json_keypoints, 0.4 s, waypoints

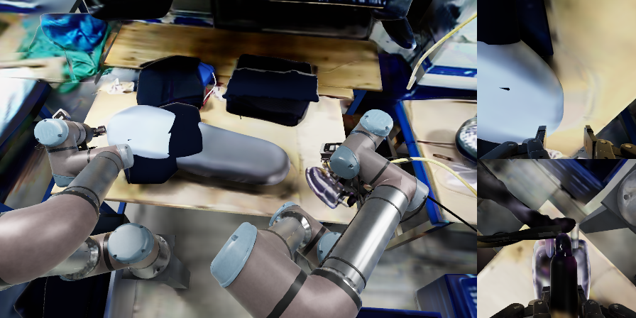R 268 -356 189, 0 0 -100, -66 75 0, 31. L 404 554 182, 56 14 -81, -33 94 -7, 46. Camera -182 -9 1041, 51 1 -86, 5 -100 2
{"right": {"points": [268.5, -356.0, 308.7, 285.4, -375.6, 188.7, 251.4, -337.2, 188.6]}, "left": {"points": [336.0, 537.5, 279.7, 392.8, 585.0, 179.7, 414.6, 523.0, 184.3]}}

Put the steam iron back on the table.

{"right": {"points": [268.7, -356.5, 290.5, 275.1, -364.3, 170.5, 261.6, -349.1, 170.6]}, "left": {"points": [337.0, 531.4, 278.4, 393.8, 578.9, 178.4, 415.6, 516.9, 183.1]}}
